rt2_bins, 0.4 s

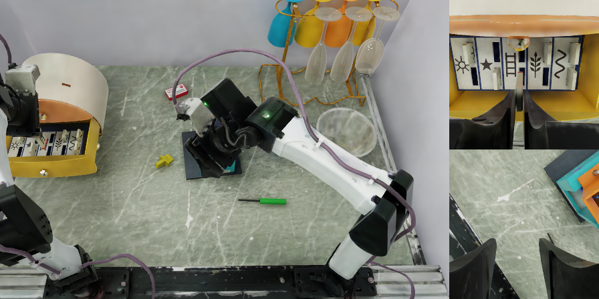R 219 7 239, 18 54 -82, 87 -48 -12, 45. L 320 426 220, 51 3 -86, 3 -100 -1, 7. Camera -180 3 960, 52 -4 -85, -2 -100 3

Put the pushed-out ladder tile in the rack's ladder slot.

0 129 129 128 128 127 128 122 128 128 128 128 128 128 255
